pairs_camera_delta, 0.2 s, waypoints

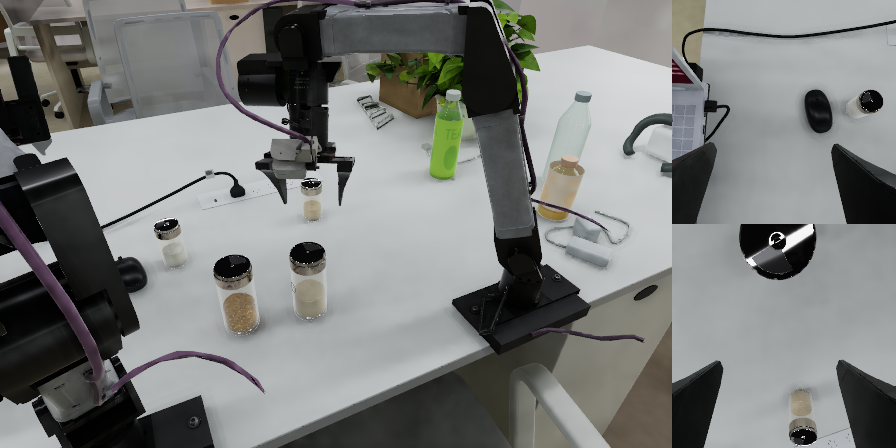R -38 -42 729, -1 97 26, -100 -4 9, 86. L -418 -91 561, -36 3 93, 90 -26 36, 87. Camera 560, -1 -82 -58

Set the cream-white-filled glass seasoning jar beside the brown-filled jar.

R: position x=+1 y=-7 z=+2 rotation rx=+0.6 ry=+0.2 rz=+0.6 grip=+1 | L: rotation rx=+0.1 ry=+0.0 rz=+0.0
